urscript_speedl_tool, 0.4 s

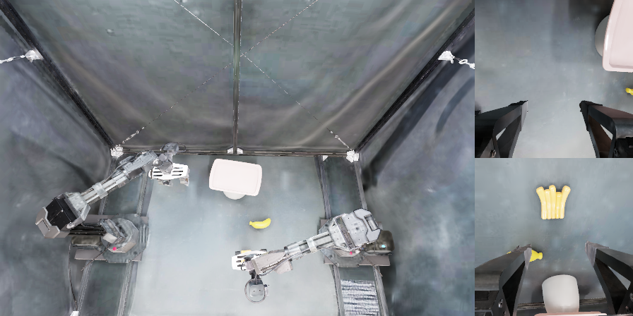R 62 1129 143, -8 97 23, -99 -6 -9, 60. L -219 1048 405, 22 97 -2, 97 -22 -6, 62. Camera 1250, 1 89 45, 100 -2 0

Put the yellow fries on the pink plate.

speedl(in_tool([0.044, -0.004, 0.093, 0.15, -0.19, 0.10]), a=5) # right
rq_move(0) # right
speedl(in_tool([-0.001, -0.001, 0.000, 0.00, 0.00, 0.00]), a=5) # left
rq_move(1) # left
